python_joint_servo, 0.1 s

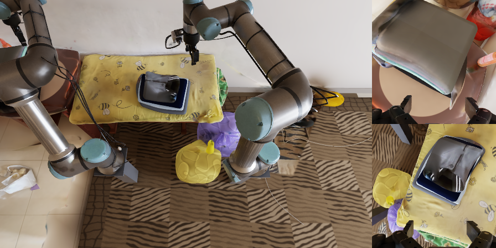R joints 116 -82 79 -87 -90 97, 442 -41 414, 1 1 -100, 95 31 1, 88. L joints 114 -54 47 -86 -73 77, 603 896 370, -7 28 -96, 80 59 11, 87. Camera -277 -23 1168, 42 0 -91, 1 -100 0
right.servo_j([2.018, -1.428, 1.373, -1.521, -1.568, 1.699])
right.gripper.move(0.088)
left.servo_j([1.990, -0.935, 0.828, -1.506, -1.282, 1.347])
left.gripper.move(0.087)

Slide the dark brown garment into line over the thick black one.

right.gripper.move(0.087)
left.servo_j([1.929, -0.837, 0.703, -1.430, -1.219, 1.064])
